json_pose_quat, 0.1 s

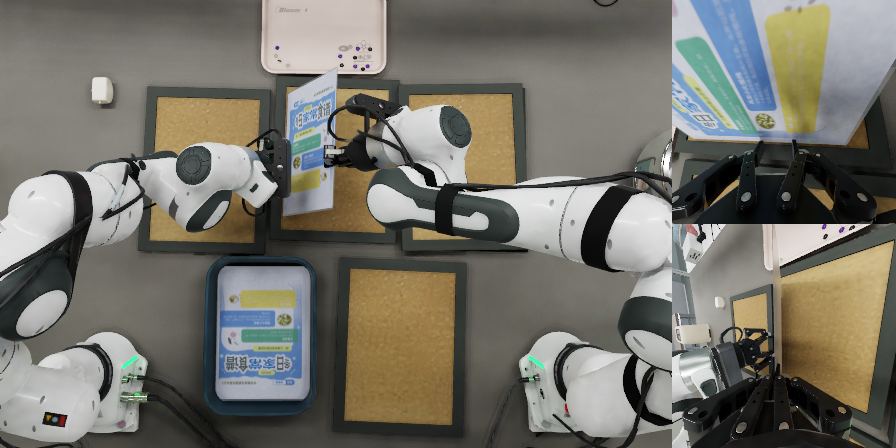R 440 9 172, 1 58 -82, -3 -82 -58, 2. L 451 125 32, 16 -35 -92, -99 0 -17, 50. Camera 209 -1 1267, 9 0 -100, 0 -100 0
{"right": {"position": [0.440, 0.009, 0.172], "rotation": [0.302, -0.953, 0.015, -0.001], "gripper": 0.002}, "left": {"position": [0.451, 0.125, 0.032], "rotation": [0.066, 0.683, -0.703, 0.184], "gripper": 0.050}}

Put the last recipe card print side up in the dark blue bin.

{"right": {"position": [0.439, 0.007, 0.173], "rotation": [0.301, -0.953, 0.015, -0.001], "gripper": 0.000}, "left": {"position": [0.447, 0.127, 0.022], "rotation": [0.069, 0.684, -0.705, 0.176]}}
